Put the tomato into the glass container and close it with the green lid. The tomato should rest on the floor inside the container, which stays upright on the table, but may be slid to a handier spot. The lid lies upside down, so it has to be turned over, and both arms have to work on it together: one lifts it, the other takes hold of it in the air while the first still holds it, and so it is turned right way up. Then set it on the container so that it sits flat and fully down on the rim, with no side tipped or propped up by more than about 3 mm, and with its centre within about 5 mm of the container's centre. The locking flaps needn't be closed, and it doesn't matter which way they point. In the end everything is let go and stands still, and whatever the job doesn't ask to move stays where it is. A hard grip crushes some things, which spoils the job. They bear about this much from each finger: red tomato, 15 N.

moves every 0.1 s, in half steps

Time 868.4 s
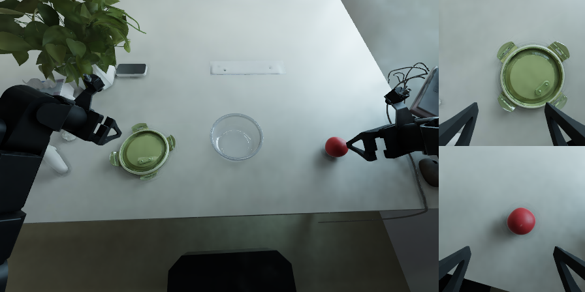C564 R597609309487591540595500531100e651577228 L427613318514594530590500456072e394583230

R509550524486504497500e487486525 L497562518488500503491e513476523
R513540525488502495500 L491552516488502505481
R511532529492502498500 L491540522492502506481
R509544526488504497500 L495550522490500506490
R507532516492502498500 L501534512494500504500e513482521
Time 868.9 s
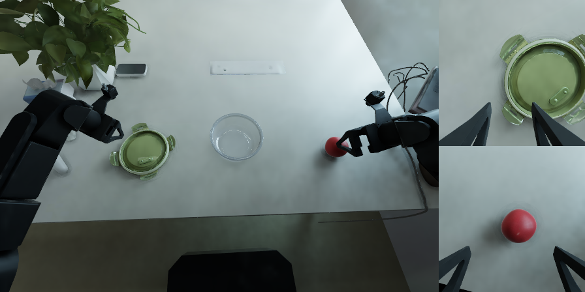C564 R598618314489594532595500531100e648576234 L425626321511597521590499456047e397581235

R507528514494504498495e491486516 L498530510496500502481e511476517
R507530512492502498495e491482516 L492522508496502506481
R509524512492502496500 L490524510494498504491
R507516516 L502524510
R503516512496502500500 L510520510
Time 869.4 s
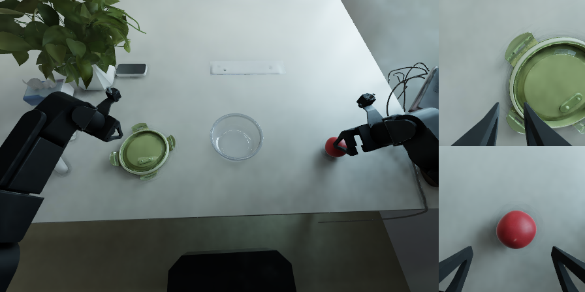C564 R599623315491596528595500531095e646574236 L423630323510598518590500456028e399578238

R506518510 L506520506496502502500e513482517
R504520510494502500500e491486514 L502522506496502504500e513478517
R504522508494502500500e489482515 L498516506496504506500
R507512512 L506510508
R504504508 L508508506
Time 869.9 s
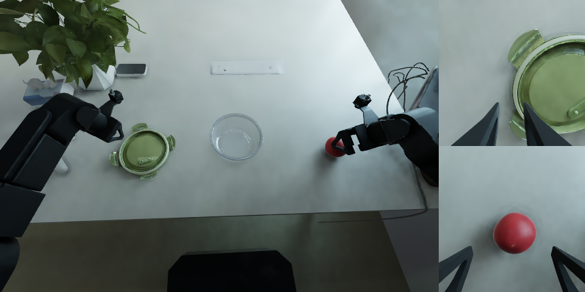C564 R600626316491596526595501531095e645572238 L421634324508598516589500455028e401576240

R502504506 L510506504
R502504506 L510504502
R502504506 L510506502
R502504506 L510504502
R500504504 L510504502
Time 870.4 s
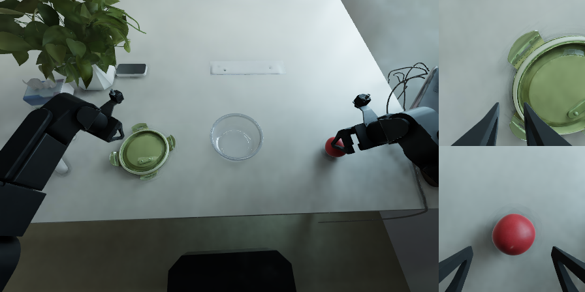C564 R600626317491596525595501530095e645572238 L422634324508598516589500455028e401576241

L508504502
L504504500
hold
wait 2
R500512500 L500508502
R500524502 L498514502
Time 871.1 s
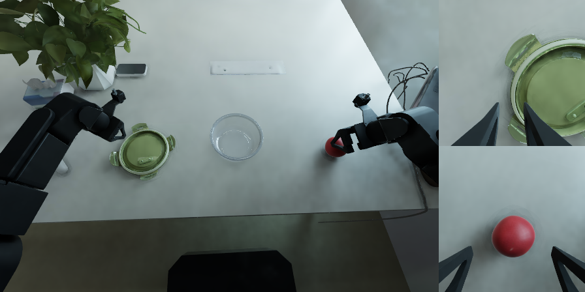C564 R600626318491596527595501530095e645573239 L423634325509598517589500454028e402576241

R502536504 L498524502
R502552502 L496532500
R502558496494500498495 L498534498e508498508
R502550494494500498495 L498532496e506496506
R504544496498500498495 L498524496
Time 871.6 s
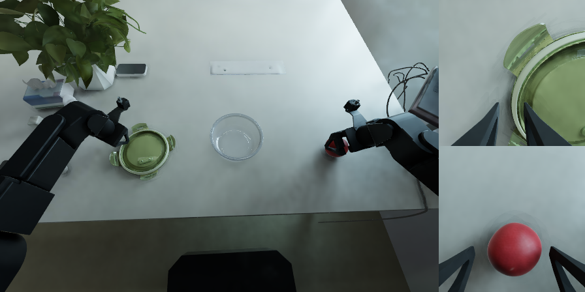C564 R599635319490596526595502530089e644575240 L422642324508599515589500454028e403577242

R506544496 L502512504
R506540492 L502512502
R504532494 L500514500
R502518496498500498490 L500514498498498500489
R502514496498500498490 L498510496498498502489
